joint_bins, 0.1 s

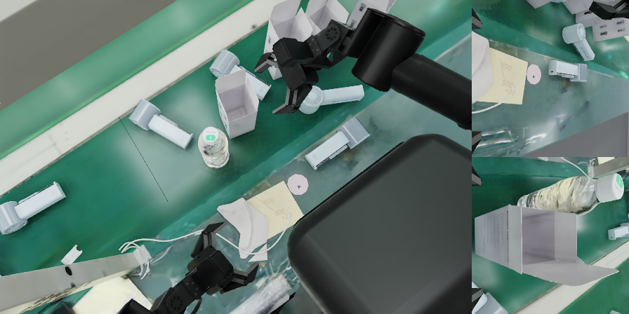R joints -1 -38 19 -112 3 31 62, 386 -138 139, 17 70 -69, 97 -22 1, 98. L joints 14 74 -49 -130 15 3 -18, 149 94 125, 7 -82 -57, -100 -9 0, 98. Camera 173 91 950, 16 -11 -98, -58 -82 0

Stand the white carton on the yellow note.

129 129 128 129 128 128 127 234 128 128 128 128 128 128 128 235
